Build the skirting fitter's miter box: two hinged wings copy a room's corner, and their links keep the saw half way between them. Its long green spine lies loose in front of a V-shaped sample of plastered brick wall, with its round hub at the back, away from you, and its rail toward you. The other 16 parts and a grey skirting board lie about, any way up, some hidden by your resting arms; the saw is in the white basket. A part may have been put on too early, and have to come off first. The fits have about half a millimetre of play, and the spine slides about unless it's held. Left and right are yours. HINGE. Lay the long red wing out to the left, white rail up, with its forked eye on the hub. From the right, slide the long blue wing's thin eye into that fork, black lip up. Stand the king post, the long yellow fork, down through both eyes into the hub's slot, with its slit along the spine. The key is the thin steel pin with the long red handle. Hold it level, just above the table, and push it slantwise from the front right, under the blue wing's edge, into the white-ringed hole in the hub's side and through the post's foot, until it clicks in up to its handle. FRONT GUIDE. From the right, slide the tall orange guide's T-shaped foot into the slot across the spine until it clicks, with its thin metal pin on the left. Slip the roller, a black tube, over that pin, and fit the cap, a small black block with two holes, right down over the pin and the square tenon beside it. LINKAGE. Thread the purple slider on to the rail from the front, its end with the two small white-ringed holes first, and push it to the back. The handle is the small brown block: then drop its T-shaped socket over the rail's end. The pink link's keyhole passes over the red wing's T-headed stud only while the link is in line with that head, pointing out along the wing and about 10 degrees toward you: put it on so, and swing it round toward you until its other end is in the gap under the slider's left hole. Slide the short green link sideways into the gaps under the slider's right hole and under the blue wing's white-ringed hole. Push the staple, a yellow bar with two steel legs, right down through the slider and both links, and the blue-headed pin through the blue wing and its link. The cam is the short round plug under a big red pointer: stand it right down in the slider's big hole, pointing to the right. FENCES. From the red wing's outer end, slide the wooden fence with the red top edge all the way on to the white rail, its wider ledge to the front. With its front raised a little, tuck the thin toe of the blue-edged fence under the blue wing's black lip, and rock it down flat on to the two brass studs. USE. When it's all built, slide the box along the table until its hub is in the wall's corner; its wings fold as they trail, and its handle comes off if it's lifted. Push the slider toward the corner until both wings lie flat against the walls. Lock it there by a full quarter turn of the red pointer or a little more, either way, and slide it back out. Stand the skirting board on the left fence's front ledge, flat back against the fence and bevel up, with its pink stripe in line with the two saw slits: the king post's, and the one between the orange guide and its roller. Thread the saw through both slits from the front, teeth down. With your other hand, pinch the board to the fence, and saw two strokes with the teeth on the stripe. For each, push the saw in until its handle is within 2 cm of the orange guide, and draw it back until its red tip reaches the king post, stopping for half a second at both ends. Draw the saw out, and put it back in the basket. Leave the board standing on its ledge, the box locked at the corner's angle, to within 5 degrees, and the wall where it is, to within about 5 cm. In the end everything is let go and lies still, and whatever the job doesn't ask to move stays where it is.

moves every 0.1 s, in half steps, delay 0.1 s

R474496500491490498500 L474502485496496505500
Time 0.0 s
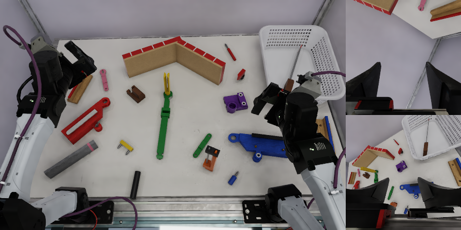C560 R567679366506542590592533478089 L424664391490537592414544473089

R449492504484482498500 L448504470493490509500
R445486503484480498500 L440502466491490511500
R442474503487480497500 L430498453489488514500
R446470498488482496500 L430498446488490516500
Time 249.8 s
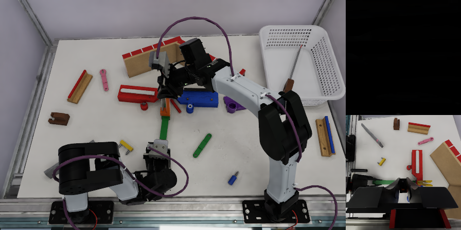C560 R480693384414551506508501600020 L484726352509518598400499510024

R496450505
R494450505 L494502501
R489452507505498506490 L492504501
R487452507505498509490 L489504501
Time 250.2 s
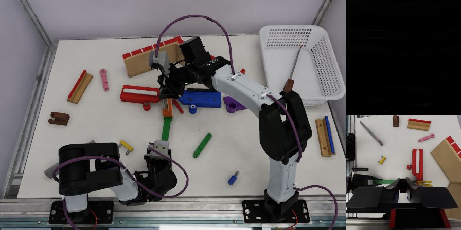C560 R481693384416554506509502600020 L485726351512518598401501512024

R487452507505498509490 L489504501
R487452507505498509490 L490504503
R487452507505498509490 L490504503
R484454508507496511490 L490504503
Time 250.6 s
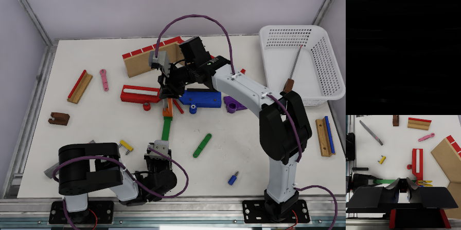C560 R481693384417555507509502600020 L485726351512518598401501512024

R481454508507496513490 L490504503
R481456508507496513490 L489504501
R482460507507496513490 L489506501
R482462507507496513490 L490508500
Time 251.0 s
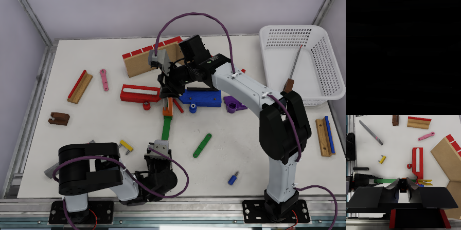C560 R482692384417556507510503599020 L485725352511518598401501511024

R484466508507496513490 L490508500
R485470506509496512490 L492508501
R487474507510496510490 L493508499
R488476509508496509490 L496508499
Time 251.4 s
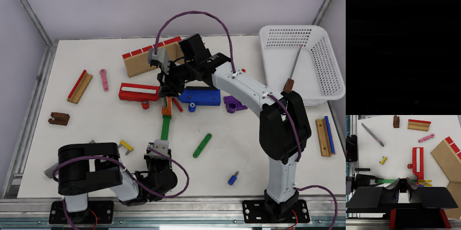C560 R481690384416554506509504599020 L485725352510517598400501510024

R491478508508498509490 L497508498
R492480507508498506490 L500508497
R494482508508500506490 L500508497
R495484509506500505490 L502510497
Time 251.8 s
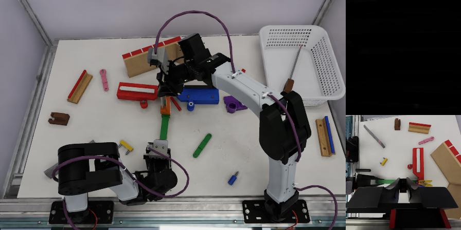C560 R480689384415553505508503600020 L484725352508517598400500508024

R498486509508500503490 L502510497497506500490
R498488509506502502490 L504510495497506500490
R501490508506502502490 L504510495496506502490
R501490508 L505512494496506502490
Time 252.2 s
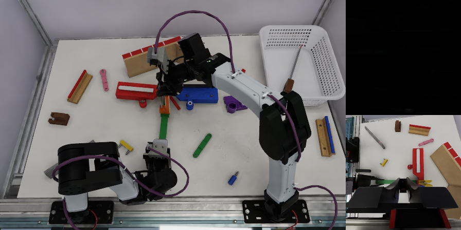C560 R479688384414550505507502600020 L483725353507517598400500507024

R506504505 L508510493497506500490
R528578484480508477490 L512498494501506496490
R534646479460510464490 L512498494501504496490
R533670480453510459490 L511498496501504496490
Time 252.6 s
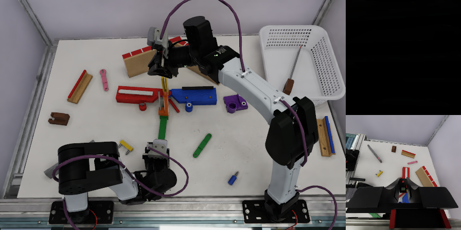C560 R475666388406532511505481598020 L483726352507518598400498508024

R533660480455510460490 L510498497
R532632479461508465490 L510498497
R530586475471506472490 L508498499
R524540476481502483490 L507498498
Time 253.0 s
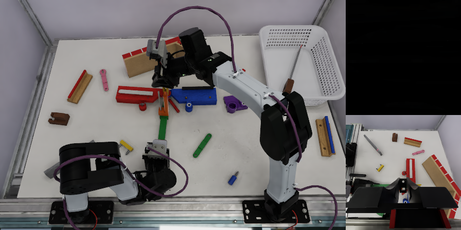C560 R476683388411544509507494600020 L483726352507518598400498508024

R517514478487500490490 L507498498
R512506481491500493490 L506498499
R509502485494498495490 L506498499
R506496489 L506498499
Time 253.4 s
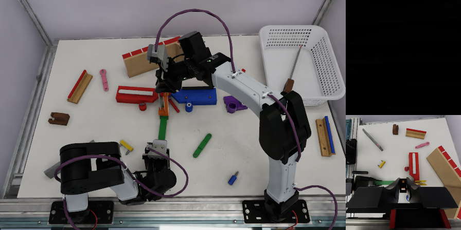C560 R479687386414550508508499600020 L483726352507517598400499508024

R502490494 L506498499
R500488497 L506498499
R500488497 L506498499
R500488497 L506498499
